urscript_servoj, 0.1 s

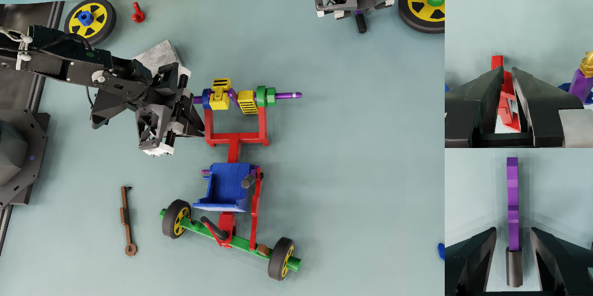R joints -42 12 34 -20 30 52, 285 -207 21, 32 7 -95, 19 -98 -1, 27. L joints 10 10 33 -24 25 -146, 46 56 42, -7 -40 -92, 100 -7 -5, 6. Camera -244 -205 707, 34 29 -89, 10 -96 -27
servoj([-0.7315, 0.2099, 0.5935, -0.3539, 0.5249, 0.9064]) # right
rq_move(152) # right
servoj([0.1807, 0.1799, 0.5812, -0.4229, 0.4286, -2.5557]) # left
rq_move(232) # left

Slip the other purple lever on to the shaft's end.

servoj([-0.7377, 0.2215, 0.5931, -0.3589, 0.5136, 0.9096]) # right
rq_move(155) # right
rq_move(234) # left
